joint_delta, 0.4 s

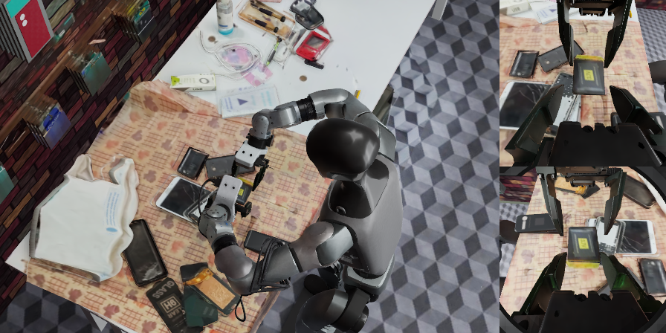R joints -67 -46 53 6 30 24 57, 287 -16 84, -3 70 -71, 100 4 -1, 50. L joints -76 63 -80 2 -56 11 -41, 284 34 80, 5 -76 -64, -100 -7 1, 70. Camera -142 765 1684, 24 -45 -86, -88 -47 0

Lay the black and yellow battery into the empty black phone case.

R500500500500501501498487 L500496499500499505505466
